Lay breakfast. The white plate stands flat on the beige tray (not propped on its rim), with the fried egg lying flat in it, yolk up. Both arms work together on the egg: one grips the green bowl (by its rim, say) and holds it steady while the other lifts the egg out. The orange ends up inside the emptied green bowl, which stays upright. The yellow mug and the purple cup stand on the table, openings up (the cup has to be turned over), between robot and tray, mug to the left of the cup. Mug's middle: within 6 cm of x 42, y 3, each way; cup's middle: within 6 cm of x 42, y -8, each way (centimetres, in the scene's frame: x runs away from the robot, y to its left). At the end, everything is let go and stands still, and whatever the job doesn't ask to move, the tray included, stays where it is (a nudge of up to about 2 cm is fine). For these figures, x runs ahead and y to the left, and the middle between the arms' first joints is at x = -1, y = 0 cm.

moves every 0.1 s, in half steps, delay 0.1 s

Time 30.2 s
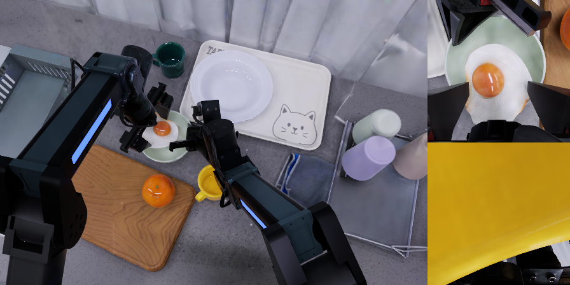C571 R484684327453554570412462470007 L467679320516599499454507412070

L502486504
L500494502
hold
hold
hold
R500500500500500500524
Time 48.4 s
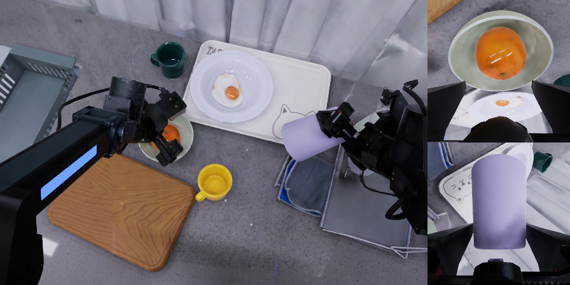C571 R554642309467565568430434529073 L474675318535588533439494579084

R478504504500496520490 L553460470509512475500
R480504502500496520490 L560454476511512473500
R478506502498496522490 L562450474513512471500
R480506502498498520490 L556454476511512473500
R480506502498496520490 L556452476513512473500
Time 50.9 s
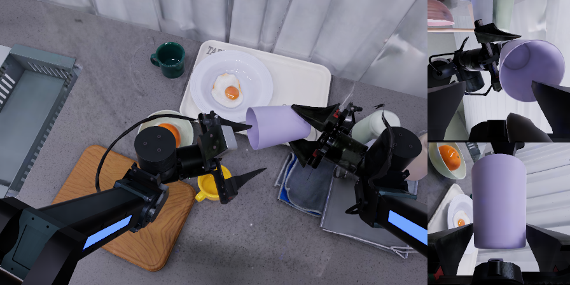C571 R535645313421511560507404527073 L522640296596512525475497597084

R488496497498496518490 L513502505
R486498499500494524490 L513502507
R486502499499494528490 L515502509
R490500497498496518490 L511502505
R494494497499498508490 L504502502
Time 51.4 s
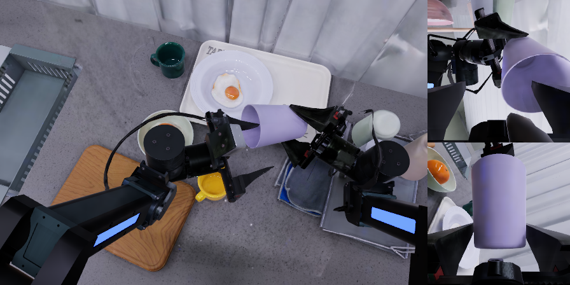C571 R533645314418498558523407528073 L526640297596512525475497597084

R496498498
R498502498
R498504498
R496504498
R498504498
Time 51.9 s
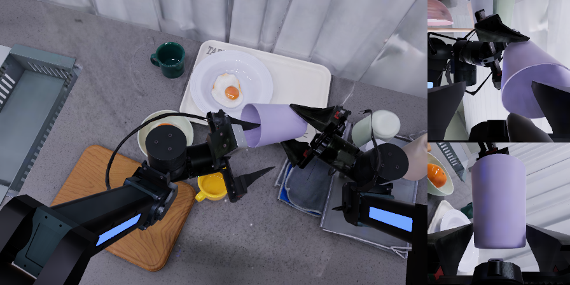C571 R533644314418496557524407528073 L526640297596512525475497597084

hold
hold
hold
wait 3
L500500500500500500460
L500500500500500500460
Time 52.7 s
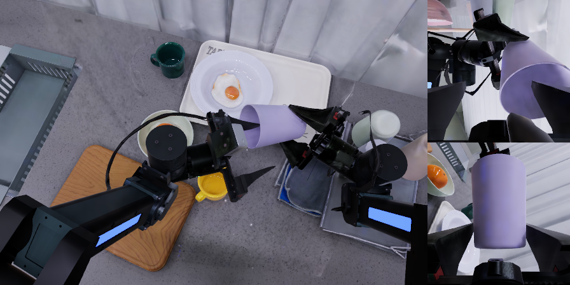C571 R533644313418496557524407529073 L526641297596512526474498597077

L500500500500500500460
L500500500500500500460
L500500500500500500462
L500500500500500500478
L502500498500502500495
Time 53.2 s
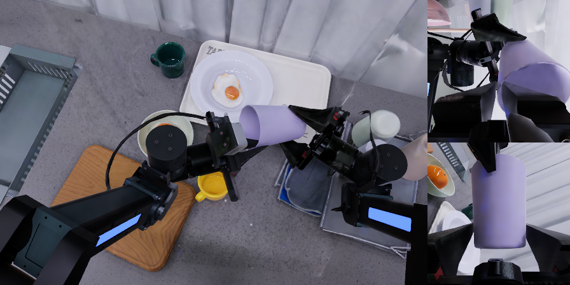C571 R532644313418496557524407529073 L526641297595513527473498596006

L500500498500502500495
L500500498500502500495
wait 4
R500500502500502500514
R500500502500502500513
R515500492500500500511
R526502479 L499498506
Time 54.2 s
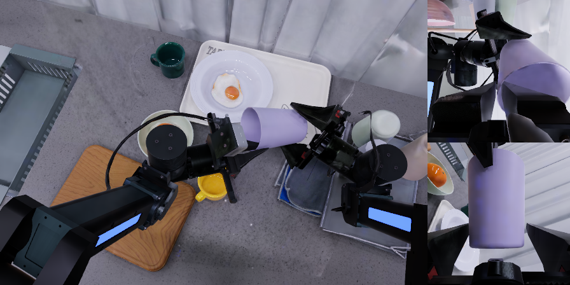C571 R533644313419496558525407528084 L526641296596513524476499597006

R533502470 L485504495501494508495
R535500470 L472510485498494518495
R531494473502498498500 L485530475495496531495
R530490477503500494500 L501552474492498539495
R530484483505504489500 L509568471489496547495
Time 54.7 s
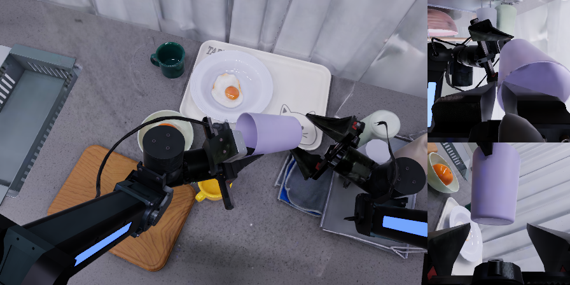C571 R541645308419497558524407528084 L524643293594525525475497597006

R528488483503506488500 L513560469491498547495
R523490486503504488500 L511550473493498545495
R517486488505504485500 L507554471489498547495
R517486488505504485500 L503550474489498547495
R519490490505506485500 L504542478493500545495
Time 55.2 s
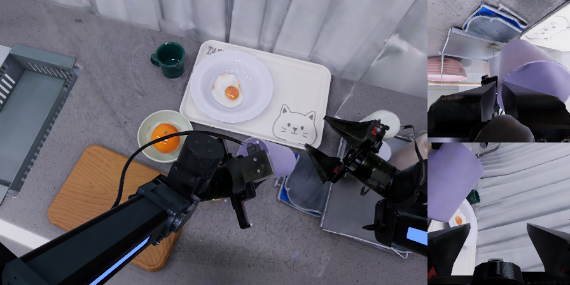C571 R548642305422502563516404524084 L527656285578559522475497597006

R519492492505506487500 L502538480493500545495
R517490492503506488500 L500540480491498547495
R515490492503506490500 L498538480491498547495
R513490493503506490500 L498536480491498547495
R513492493503504490500 L496532480489498547495
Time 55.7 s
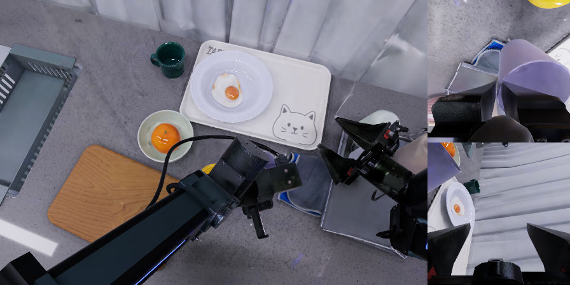C571 R553639304427507568508402519084 L529664280553583517477495597006

R512492495503504492500 L494530481489498547495
R508496495 L490530483489498545495
R502498496 L488530485489498547495
R498498496 L487528489491498533495
R498496498 L485524491496498519495
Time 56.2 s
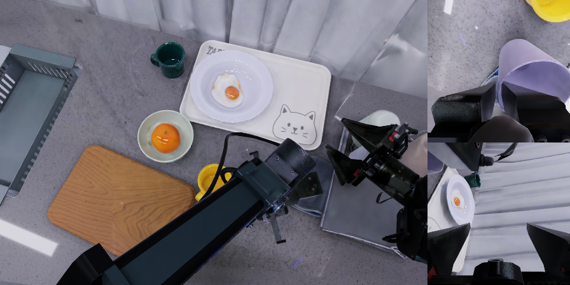C571 R555638303429509570504402518084 L530671277523597510479495598006

R498496498 L489520495499500508495
R498498498 L496516502
R498498498 L496516502500498504495
L496518500
L496516500501500506495
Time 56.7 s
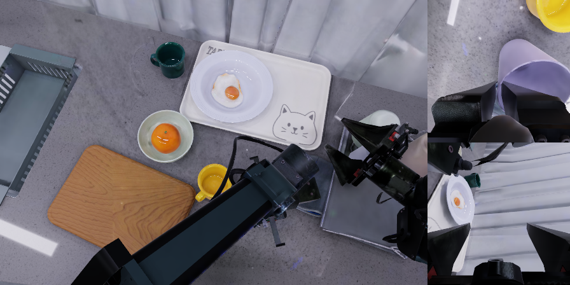C571 R555638303429510570504402518084 L529675275517598508479496598006

L498508502
L498504502
L496502502
L496502500
L494502501
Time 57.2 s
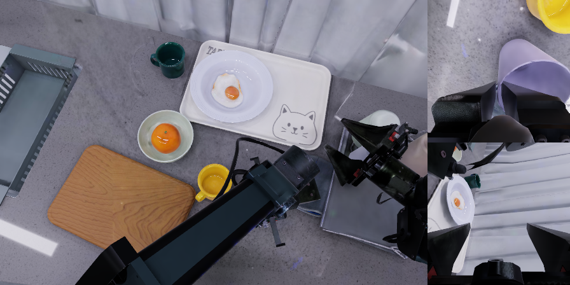C571 R555638303429510570504402518084 L529676276516598508479495598006

L494502501
L496502500
L496502500
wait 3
L500498500500500500527
L498494500500500500527
L496460496500500500519
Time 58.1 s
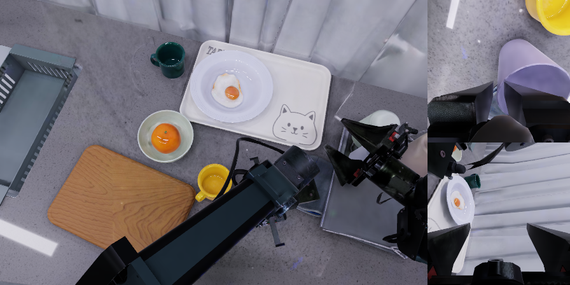C571 R555638303429510570504402518084 L528676276515599509479495598021

L491428493
L468402483
L445400469
L457440476
L483480492
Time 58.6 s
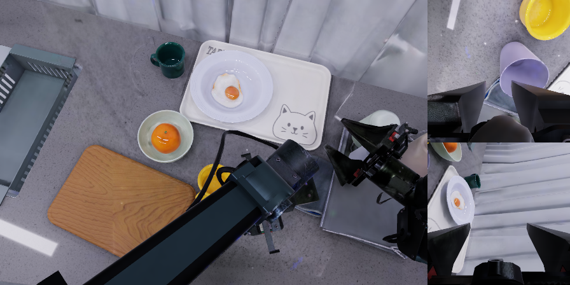C571 R555638303429510570504402518084 L522659272515598510479494598032

L498502496
hold
hold
hold
hold
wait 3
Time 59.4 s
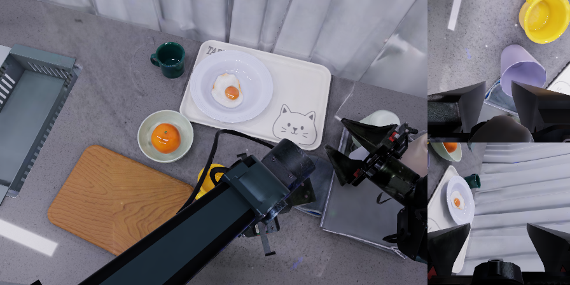C571 R555638303429510570504402518084 L520658271515599509479494598032

hold
hold
hold
hold
hold
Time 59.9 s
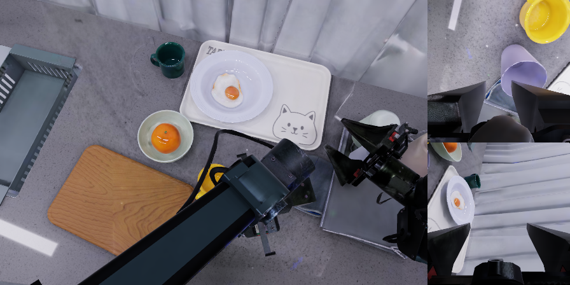C571 R555638303429510570504402518084 L520658271515599509479495598032

hold
